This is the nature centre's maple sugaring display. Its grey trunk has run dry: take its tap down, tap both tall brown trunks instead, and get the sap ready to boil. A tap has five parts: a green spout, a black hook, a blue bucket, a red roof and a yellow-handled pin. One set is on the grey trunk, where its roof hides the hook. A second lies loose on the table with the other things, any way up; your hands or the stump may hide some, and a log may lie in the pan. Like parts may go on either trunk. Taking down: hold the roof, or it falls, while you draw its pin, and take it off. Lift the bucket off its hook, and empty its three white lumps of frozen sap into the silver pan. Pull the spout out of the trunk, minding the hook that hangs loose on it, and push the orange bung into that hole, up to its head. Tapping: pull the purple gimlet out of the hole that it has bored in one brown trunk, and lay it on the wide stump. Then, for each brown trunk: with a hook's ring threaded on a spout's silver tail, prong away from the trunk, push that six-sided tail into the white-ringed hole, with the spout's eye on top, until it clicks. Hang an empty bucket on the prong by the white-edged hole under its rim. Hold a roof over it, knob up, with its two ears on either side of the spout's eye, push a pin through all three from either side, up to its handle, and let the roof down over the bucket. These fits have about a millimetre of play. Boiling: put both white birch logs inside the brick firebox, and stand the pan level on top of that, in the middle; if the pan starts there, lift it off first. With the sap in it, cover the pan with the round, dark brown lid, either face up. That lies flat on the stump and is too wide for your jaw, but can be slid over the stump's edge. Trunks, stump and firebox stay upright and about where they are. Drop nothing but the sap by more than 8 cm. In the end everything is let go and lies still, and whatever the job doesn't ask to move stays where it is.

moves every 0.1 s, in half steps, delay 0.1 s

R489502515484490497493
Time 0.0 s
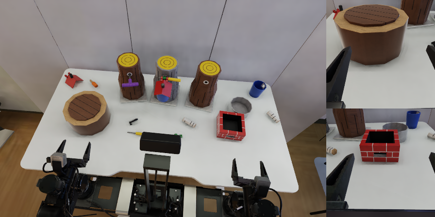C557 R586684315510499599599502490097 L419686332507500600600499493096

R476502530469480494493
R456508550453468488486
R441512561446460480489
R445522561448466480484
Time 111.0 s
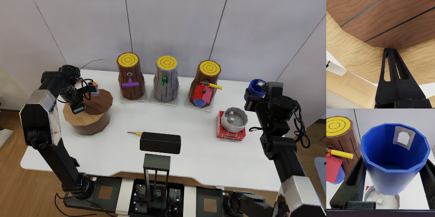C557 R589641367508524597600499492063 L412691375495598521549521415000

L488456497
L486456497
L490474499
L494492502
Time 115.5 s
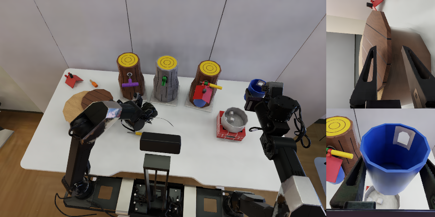C557 R589641367508524597600499492063 L445691385433526570537593502033

L490502503500496498467
L494502500500498498481
L496504500498500498492
L496504500498498498492
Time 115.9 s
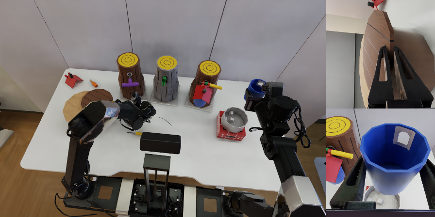C557 R589641367508524597600499492063 L444691385433525570537593503010

L496504502500498498492
L496488502
L498470500
L500450500
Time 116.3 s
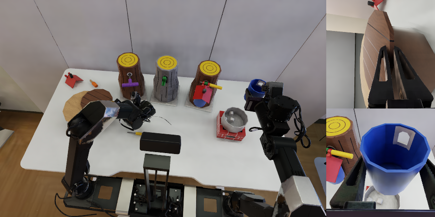C557 R589641367508524597600499492063 L443690385432526569537593502009

L500436500
L500430500
L500430500504500498494
L500440502504500498495
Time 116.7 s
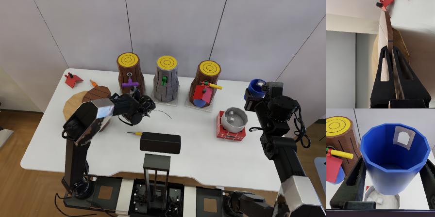C557 R589641367508524597600499492063 L443679385432526569537593501006

L500450502
L498470500
L498484500
L498492500
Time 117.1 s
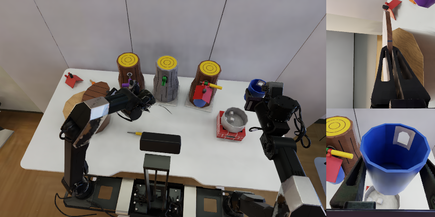C557 R589641367508524597600499492063 L443672385433527569539592502006

L498494500
L498494498
L498494498
L500494500
L500496500
hold
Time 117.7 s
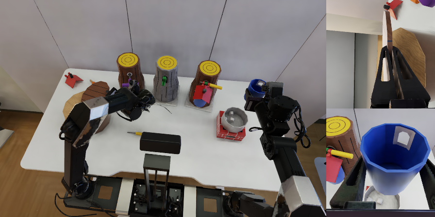C557 R589641367508524597600499492063 L443672385433527569539592502006

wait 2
L503494482497506490496
L505488465494514480496
L505468435493524460496
L503456413491530445496
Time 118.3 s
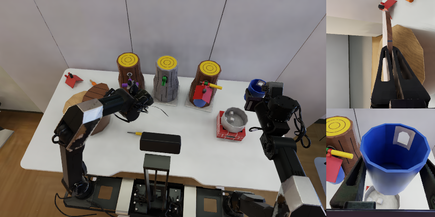C557 R589641367508524597600499492063 L444671381440536571547588496006

L500442398491532435496
L497440394490534433496
L504442397489534435496
L510442403487532435496
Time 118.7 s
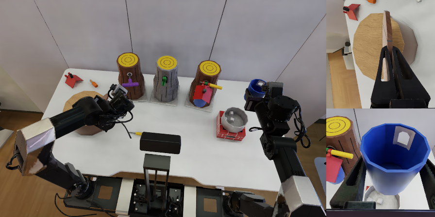C557 R589641367508524597600499492063 L445663362477562575576559474006

L529446417483532435496
L547450432479532438496
L575460458471532444496
L597470478464530453496
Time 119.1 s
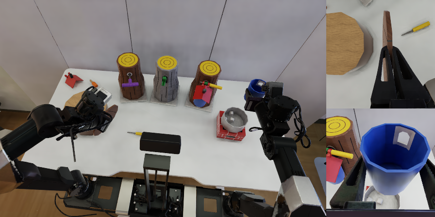C557 R589641367508524597600499492063 L453655346525573563584517448006

L617482508461526463496
L631494527460524471496
L635504537458524475496
L638508539458524477496
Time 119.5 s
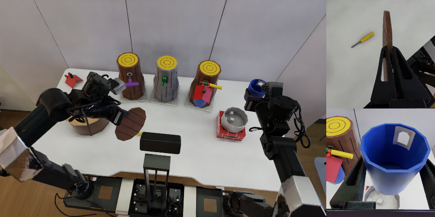C557 R589641367508524597600499492063 L476650345556575534571478433006

L638514541462514473496
L642522539465506469496
L639534533469498464496
L635544527473490462496
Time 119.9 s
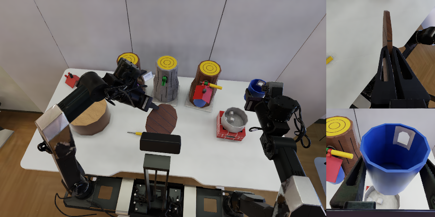C557 R589641367508524597600499492063 L503651352574566512557446438006

L626558522475476460496
L622562520478468458496
L622568516480460453496
L626572516480456451496
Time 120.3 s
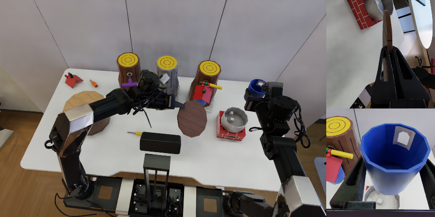C557 R589641367508524597600499492063 L526657359588543521547422459006

L632582513478454450496
L633590511478456452496
L629594509478462458496
L628588514478462458496
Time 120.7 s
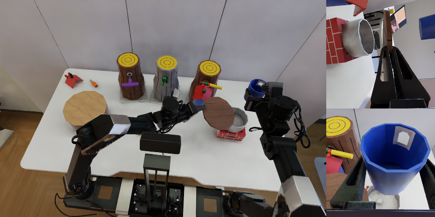C557 R589641367508524597600499492063 L549668364586515549524404486006

L613574511485466463496
L599570504487472469496
L560562499493486483496
L532558495498498494496
